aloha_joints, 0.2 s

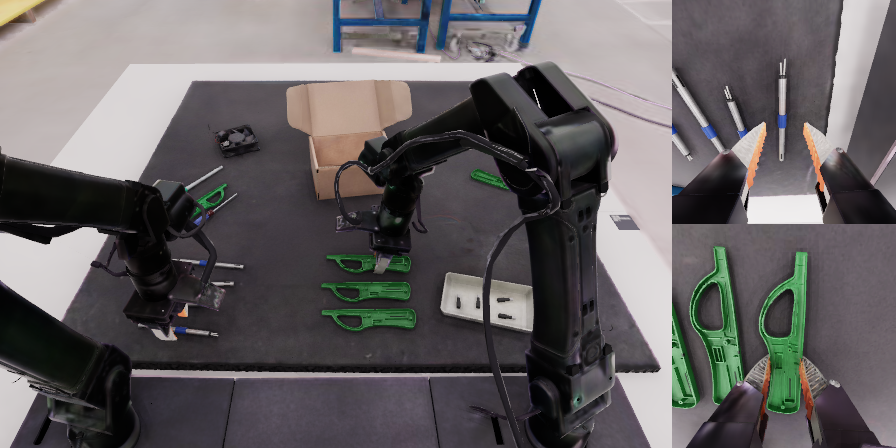R joints 32 118 72 -40 -8 -61, 323 -87 16, -1 17 -99, 100 -2 -1, 31. L joints -11 77 32 -44 -1 86, 178 251 37, 0 1 -100, -99 14 0, 41. Camera -220 -7 623, 73 0 -69, 0 -100 -1
[-0.186, 1.352, 0.558, -0.762, -0.010, 1.504, 0.45, 0.558, 2.059, 1.254, -0.705, -0.147, -1.070, 0.35]

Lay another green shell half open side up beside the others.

[-0.187, 1.357, 0.551, -0.756, -0.003, 1.499, 0.45, 0.558, 2.059, 1.254, -0.705, -0.147, -1.070, 0.00]
